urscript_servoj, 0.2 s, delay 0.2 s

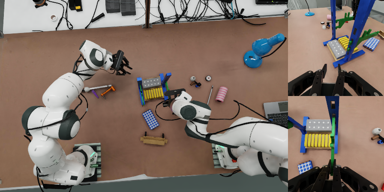R joints 26 2 28 -140 -24 152 67, 337 -111 160, 26 5 -96, 12 -99 -1, 9. L joints -15 37 -3 -95 -52 117 122, 573 151 140, -27 -69 -67, -93 36 0, 36. Camera 237 72 1203, 14 -1 -99, -7 -100 0
servoj([0.4524, 0.0337, 0.4843, -2.4482, -0.4179, 2.6569, 1.1664]) # right
rq_move(229) # right
servoj([-0.2613, 0.6385, -0.0586, -1.6651, -0.9022, 2.0435, 2.1283]) # left
rq_move(151) # left

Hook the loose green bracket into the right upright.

servoj([0.4512, 0.0415, 0.4754, -2.4419, -0.4319, 2.6594, 1.1660]) # right
rq_move(254) # right
rq_move(150) # left
